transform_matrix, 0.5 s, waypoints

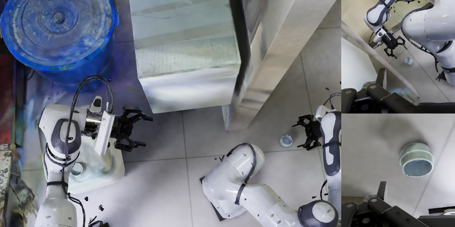R 40 -678 81, 16 53 -83, -96 28 -1, 88. L 222 -78 512, -45 -82 -36, -61 58 -54, 88. Camera -108 -2 1813, 26 -12 -96, -42 -91 0
right matrix: -0.227 -0.961 0.161 0.040 -0.799 0.278 0.533 -0.678 -0.557 -0.008 -0.831 0.081; gripper: 0.088
left matrix: -0.652 -0.609 -0.451 0.222 0.026 0.577 -0.817 -0.078 0.758 -0.544 -0.360 0.512; gripper: 0.088

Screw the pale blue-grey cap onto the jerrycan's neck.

right matrix: -0.227 -0.961 0.160 0.047 -0.800 0.278 0.531 -0.658 -0.555 -0.008 -0.832 0.024; gripper: 0.087
